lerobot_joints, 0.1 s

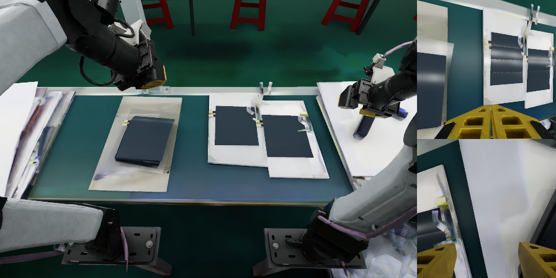R joints -33 95 69 -44 -17 -15, 335 -389 110, 43 7 -90, -22 -96 -18, 52. L joints -10 75 76 -60 20 -22, 297 118 239, 40 -43 -81, 1 -88 47, 0. Camera -84 -1 553, 58 2 -82, 2 -100 -1
{"right_j1.pos": -32.7, "right_j2.pos": 95.2, "right_j3.pos": 69.2, "right_j4.pos": -44.4, "right_j5.pos": -16.9, "right_j6.pos": -14.9, "right_grip.pos": 55, "left_j1.pos": -10.3, "left_j2.pos": 75.4, "left_j3.pos": 75.7, "left_j4.pos": -60.4, "left_j5.pos": 20.4, "left_j6.pos": -22.2, "left_grip.pos": 0}

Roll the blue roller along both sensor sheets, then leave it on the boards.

{"right_j1.pos": -33.5, "right_j2.pos": 93.7, "right_j3.pos": 64.8, "right_j4.pos": -28.3, "right_j5.pos": -7.7, "right_j6.pos": -5.7, "right_grip.pos": 56, "left_j1.pos": -10.3, "left_j2.pos": 75.4, "left_j3.pos": 75.7, "left_j4.pos": -60.4, "left_j5.pos": 20.4, "left_j6.pos": -22.2, "left_grip.pos": 0}
